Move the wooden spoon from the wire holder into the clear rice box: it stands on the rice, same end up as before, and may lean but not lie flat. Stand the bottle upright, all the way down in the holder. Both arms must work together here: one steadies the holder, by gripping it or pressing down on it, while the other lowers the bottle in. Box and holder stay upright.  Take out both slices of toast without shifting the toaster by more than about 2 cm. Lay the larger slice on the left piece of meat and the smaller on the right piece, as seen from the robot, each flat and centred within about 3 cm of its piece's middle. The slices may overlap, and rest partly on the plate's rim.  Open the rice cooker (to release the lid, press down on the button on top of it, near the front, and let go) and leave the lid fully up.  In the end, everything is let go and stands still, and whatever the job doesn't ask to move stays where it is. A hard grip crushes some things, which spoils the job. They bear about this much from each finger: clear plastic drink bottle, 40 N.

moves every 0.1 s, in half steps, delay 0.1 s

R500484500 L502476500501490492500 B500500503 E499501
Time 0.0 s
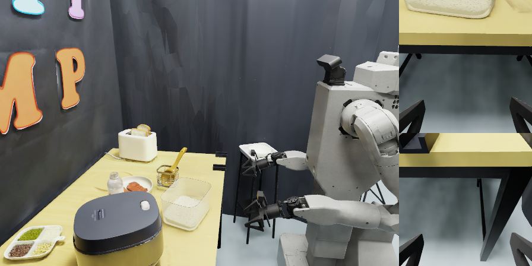C521 R567692604409540509511502599089e723675581 L549688486407536512512500599089e708676474 E500536

R502472500500498500500 L503452496500480482500
R504452501500496500500 L502426502504474479500
R504442502500494498500 L499414506506472481500e452518566
R504438503 L498414502504470479500e436520568
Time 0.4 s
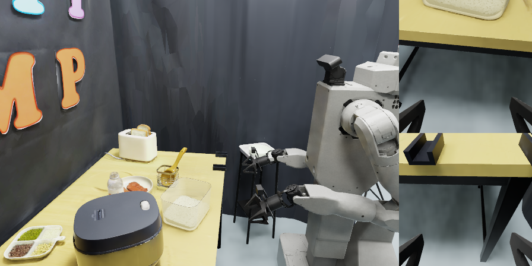C521 R567686603409541507509502600089e723675582 L552680485413549498497499600089e705677480 E500536

R502436502502496500500 L502422502501474478500
R500460500e494502521 L492444501503484490500
R500460500500496500500 L496442498500484482500e396504323
R502452502500494498500 L501432488498478484500e417480397
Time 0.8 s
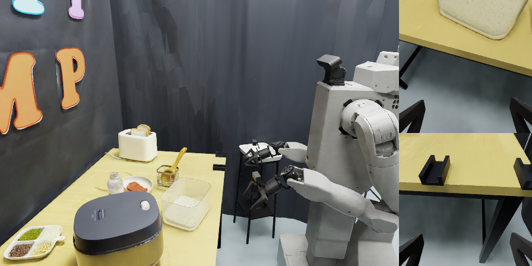C521 R568675603409541505506501600089e723675586 L551668486418556489483495598089e694680481 E500536

R502458502 L499438492496482484500e437456445
R500472504 L496452500496488482500e459446479
R502464502 L492456503497496488500
R506448501500496498500 L492454499499498494500
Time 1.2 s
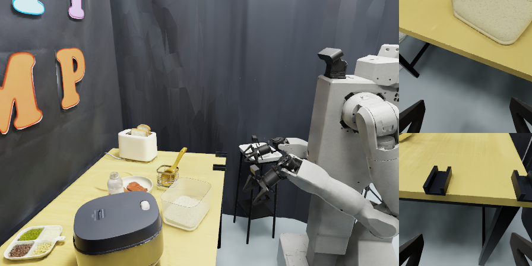C521 R567669604409541504504501600089e723666588 L551660485425563480474499596089e686674470 E500536

R506428499 L492446497
R502424502502494498500 L490444499
R499424506502494498500 L488446497
R495424509500494498500 L486444498
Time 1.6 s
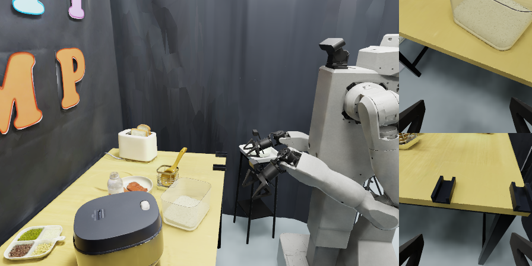C521 R568659603409542501501500600089e723657591 L550653485426564480474499596089e685665470 E500536

R490430513502492500500 L485444496498498498500
R485432512504486500500 L485444496
R484438514508482499500e486436580 L483446496
R484444518510480501500 L483446496500496500500
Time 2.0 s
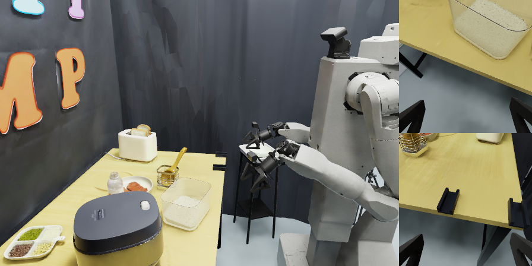C521 R566648604410542494493498600089e722647599 L548645485426564480473500596089e683656471 E500536

R482446518510476501500 L483446496
R478448521510476499500 L486446500
R475448523510478501500 L486446498
R473446525510478503500 L485446496
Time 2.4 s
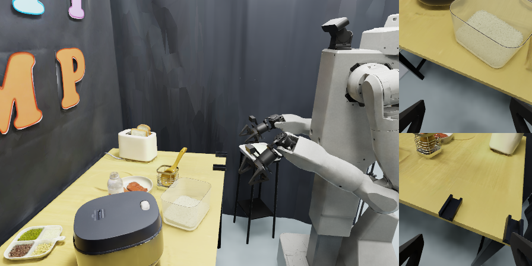C521 R562639607412543481474490596089e717634617 L545635485426564479472500596089e681646473 E500536

R473448523510478501500 L483446496
R473450525510478499500 L483448496500498500500
R471448526508478501500 L483446496
R469450526510478501500 L485448496
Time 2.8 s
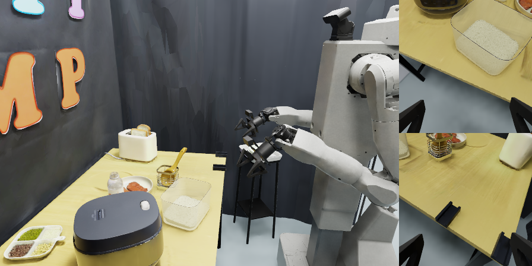C521 R558632610415544470460485591089e712624630 L543628484426564478471499596089e679639473 E500536

R469458530510478501500 L486446498500498498500
R467460530510476501500 L484446498
R468468532508480499500 L486450498500496500500
R471472528508484499500 L488454497
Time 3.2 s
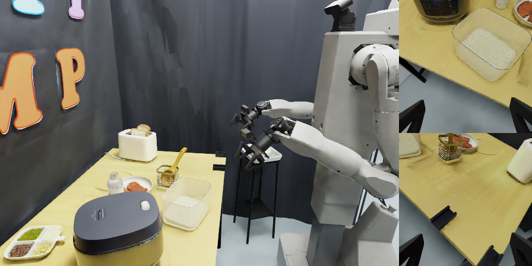C521 R553627615421546459446480582089e704612641 L541620484427564478470499596089e676631474 E500536

R475478523506488501500 L490466499
R485486512502492500500 L492476499
R488488514502496502500 L494480497
R491494511502496500500e487478508 L494482497e494482501
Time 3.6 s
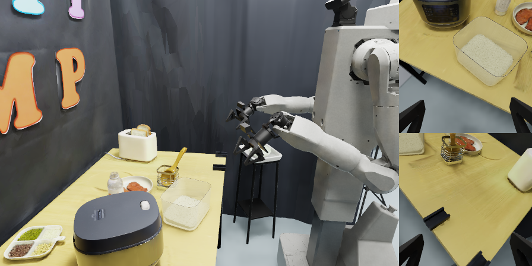C521 R548623618424546455440476576089e698605647 L539615484426564477469499595089e675627475 E500536

R491496511502494498500 L494478497
R489492511502494500500 L492478499
R486490516502494502500e483476510 L492480499e493480505
R489488511 L494480497
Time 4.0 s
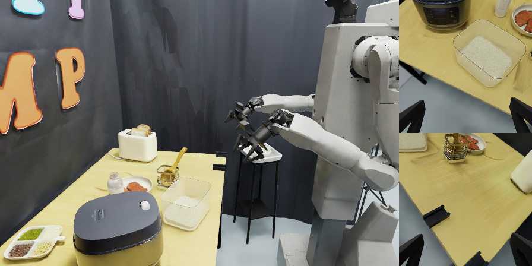C521 R547625619427548452436476573089e696602649 L539612484426564477469499595089e674625475 E500536

R493490509 L496486497
R497494504e496482500 L498492498e497482504
Re500484500 L498496498e499484506
R500494502 L498494496
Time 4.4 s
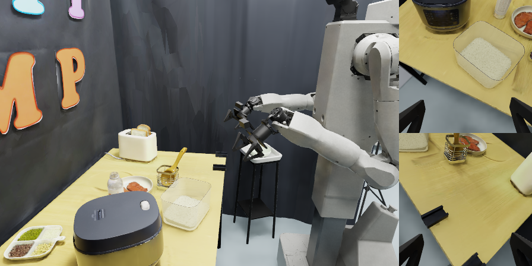C521 R546624620427548451435475572089e694600649 L538611484426564477469499595089e674623475 E500536

R498492504 L498496496
R498494504
R498494504
R498494504
R498494504
R498496504
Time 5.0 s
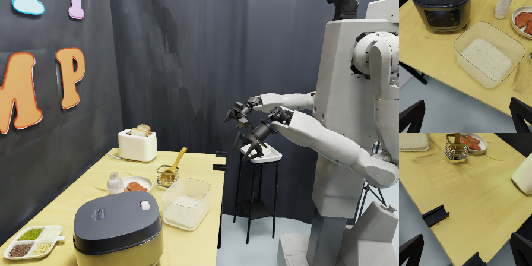C521 R546624620427548451435475572089e694599649 L538611484427564477469499595089e674622475 E500536

R500496502
R500496500
R500496500
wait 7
E500603
L500496500 E500603
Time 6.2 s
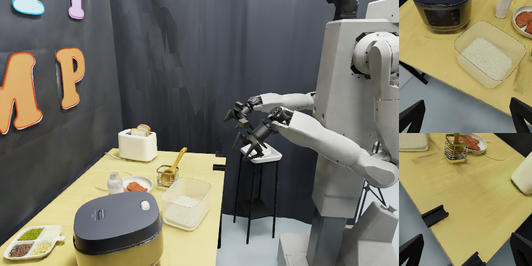C521 R546624620427548451435475572089e694599649 L538611483427564476469500595089e674622476 E500541

L500496502 E500557
E500510
hold
hold
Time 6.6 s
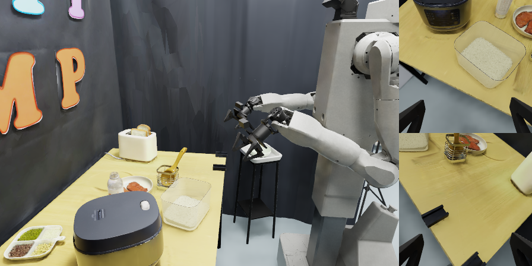C521 R546624620427548451435475572089e694599649 L538611484427564476469500595089e673622476 E500556

hold
L500496500 B504503503
B508506505
B512508507
B515510508
B516511509
B516512509
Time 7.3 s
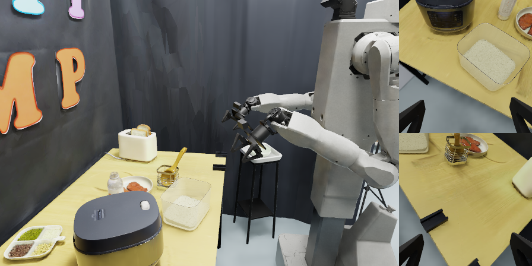C521 R541624616428548450434475571089e689599648 L536611480427564475467500595089e672622474 E500556

B516512509
B515512509
B515512509
B515511509
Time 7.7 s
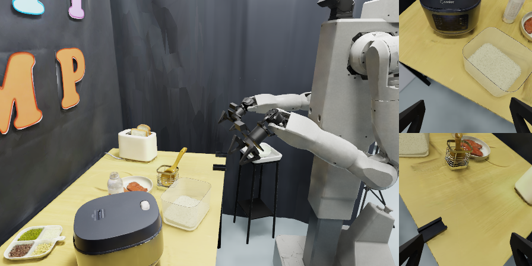C521 R536624612429548449433475570089e684599646 L533611475428564474466500594089e669622472 E500556

B516511509
B516511509
B516511509
B516512508
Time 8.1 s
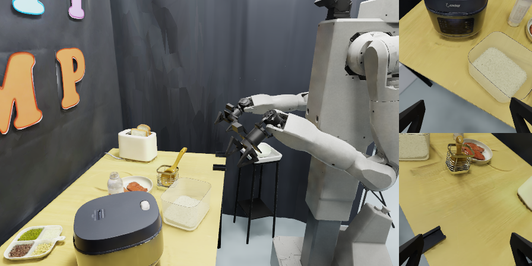C521 R531624607430548447431475568089e677599644 L530611471428564473464500593089e666622470 E500556

B516512508
B516512509
B516512509
B515511509
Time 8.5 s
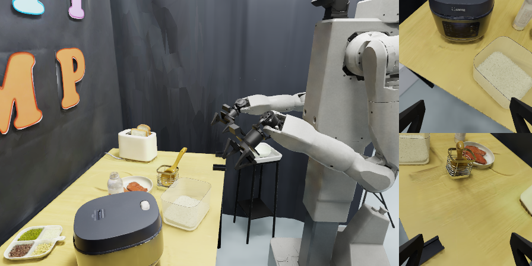C521 R524624602431548446430475567089e670599642 L526611465429564471462500593089e662622467 E500556

B515511509
B515511508
B516511509
B516512509
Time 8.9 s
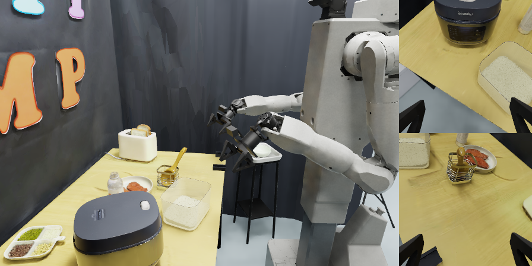C521 R519624597432548444429475566089e664599640 L524611460429564470460500592089e660622465 E500556

B516512509
B516512509
B516511509
B516511509
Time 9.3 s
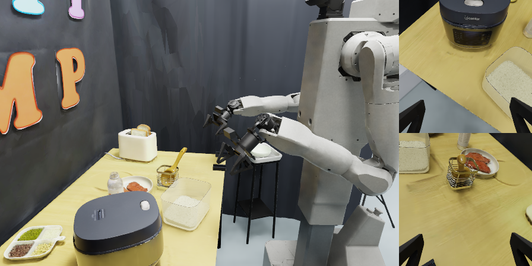C521 R514624591433548443428475564089e658599637 L521611455430564468459500591089e657622462 E500556

B516511509
B516511509
B516511508
B516512508
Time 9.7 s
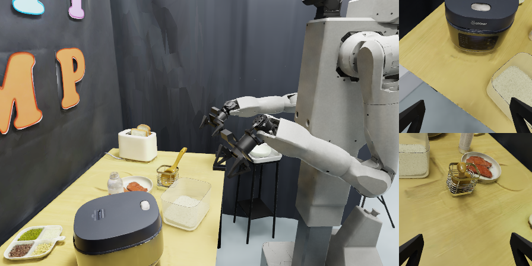C521 R509624587434548442426475563089e652599635 L518611451431564467457500590089e654622460 E500556

B515512509
B515512509
B515511509
B516511509
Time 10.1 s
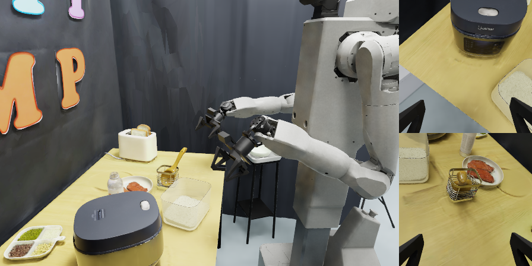C521 R504624582435548441425475562089e646599632 L516611445431564466455500590089e651622458 E500556

B516511509
B516511509
R500496500 B516512509
B512509506
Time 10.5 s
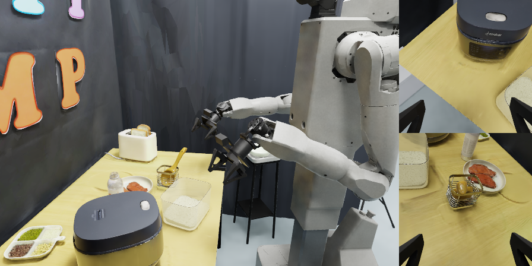C521 R498624576436548439424475560089e640599629 L513611440432564465453500589089e648622455 E500556

B508506503
B504503501
hold
hold
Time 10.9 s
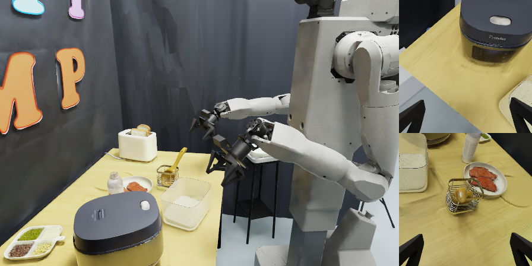C521 R496624573437548439424475560089e636599628 L512611438432564464453500588089e647622453 E500556

hold
R483506477508500500471
R468514454514502499471
R457512440514502499484
R449506445512504503500
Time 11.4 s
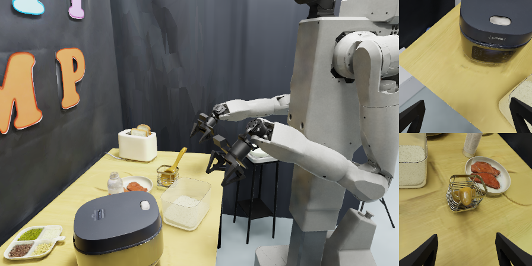C521 R493628566437554444423472558058e631600626 L512611438432564464453500588089e647622453 E500556

R448510451512504503500
R466506468508502500500
R470508470
R467510478
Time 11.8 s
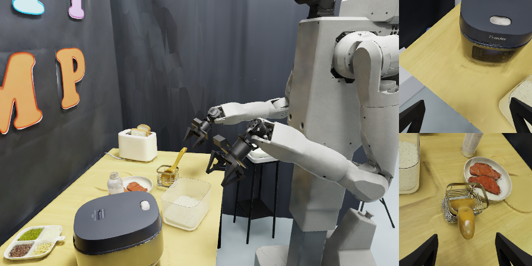C521 R485630558436556448425467557059e623604621 L512611438432564464453500588089e647622453 E500556

R471518476
R479508477
R481502483
R483502489
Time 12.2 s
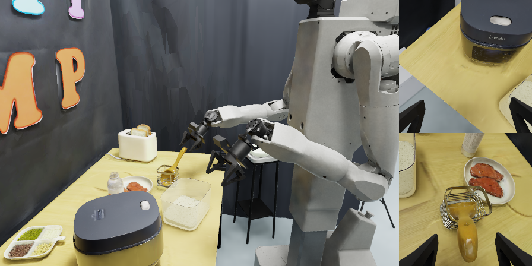C521 R481635554436557448424468557059e619605617 L512611438432564464453500588089e647622453 E500556

R485504489
R489504487
R489504487
R489504489
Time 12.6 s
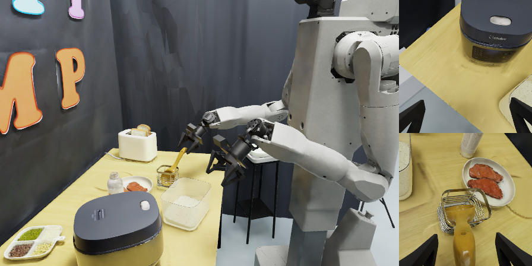C521 R479636553436557448425468557059e617606615 L512611438432564464453500588089e647622453 E500556

R487502489
R490500491
R494498494
R498496496
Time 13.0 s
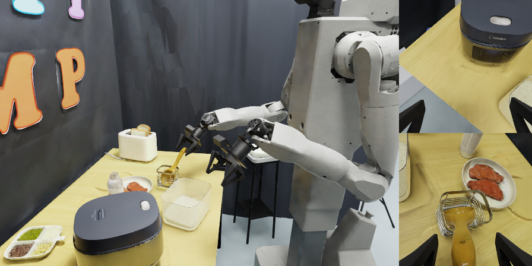C521 R477637552436557448425468557059e615607614 L512611438432564464453500588089e647622453 E500556

R498498498
R498496498
R500496498
R500496496
R500496496
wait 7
R500498500500500500460
R500498500500500500460
R498496500500500500460
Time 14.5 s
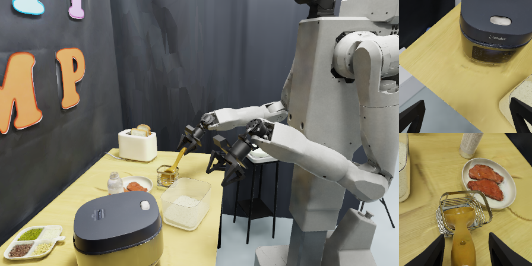C521 R477637552436557448425468557035e615607614 L512611438432564464453500588089e647622453 E500556

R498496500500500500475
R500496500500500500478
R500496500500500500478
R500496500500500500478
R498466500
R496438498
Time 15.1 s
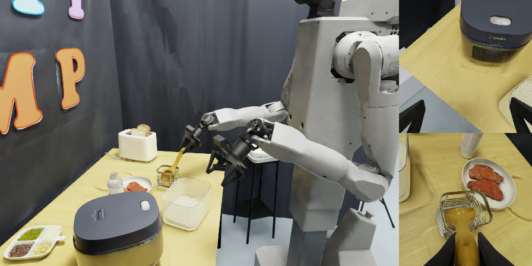C521 R477637551436557449425468558023e615607614 L512611438432564464453500588089e647622453 E500556

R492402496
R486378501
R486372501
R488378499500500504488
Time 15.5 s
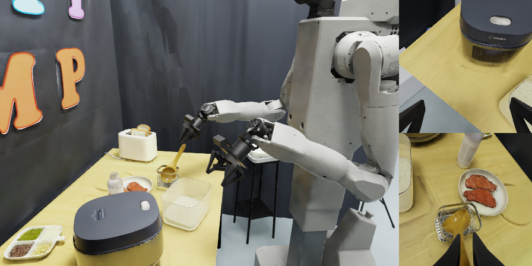C521 R476617551436557449425468558000e611605616 L512611438432564464453500588089e647622453 E500556

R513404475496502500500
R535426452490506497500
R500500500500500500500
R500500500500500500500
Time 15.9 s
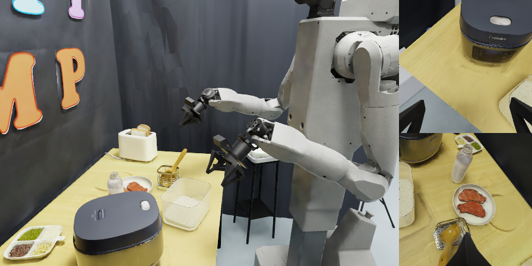C521 R477602546434554448426468560000e608604617 L512611438432564464453500588089e647622453 E500556

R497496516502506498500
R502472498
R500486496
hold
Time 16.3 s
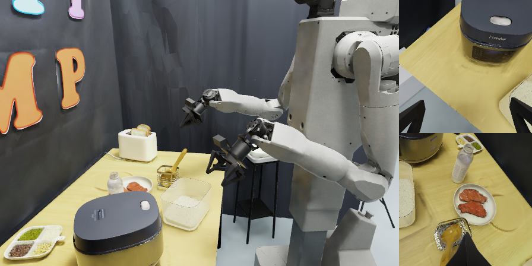C521 R477603547434555449427468561000e609604617 L512611438432564464453500588089e647622453 E500556

hold
R520514509506490502540
R537530518512480507540
R551544529518476507540
R558554533520476507531
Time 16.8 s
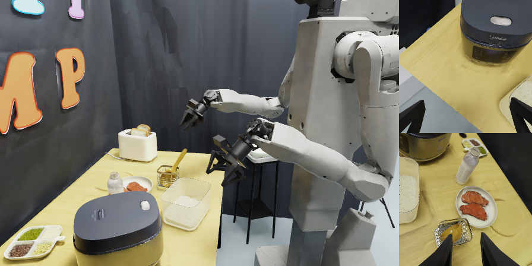C521 R481605548436554445423462552036e611602621 L512611437432564464453500588089e647622453 E500556

R541536522512482505518
R543532520512482505508
R549536521516476509500
R539528520514482507500
